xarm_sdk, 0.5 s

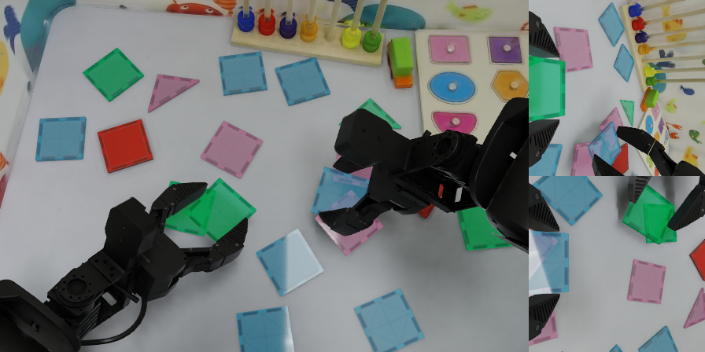R 401 -37 48, 9 46 -88, 98 -21 -1, 74. L 359 122 57, 69 -50 -53, -58 -81 0, 74. Camera 159 41 752, 34 4 -94, 10 -99 0
right.set_servo_cartesian([400.6, -37.5, 48.2, -179.5, -28.3, 77.8])
right.set_gripper_position(586)
left.set_servo_cartesian([359.2, 122.2, 56.8, -179.8, -58.1, -35.9])
left.set_gripper_position(585)

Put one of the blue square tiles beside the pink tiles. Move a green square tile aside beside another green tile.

right.set_servo_cartesian([429.6, 17.2, 35.5, -180.0, -28.0, 89.4])
right.set_gripper_position(439)
left.set_servo_cartesian([256.8, 200.0, 42.3, -180.0, -57.4, -35.5])
left.set_gripper_position(440)
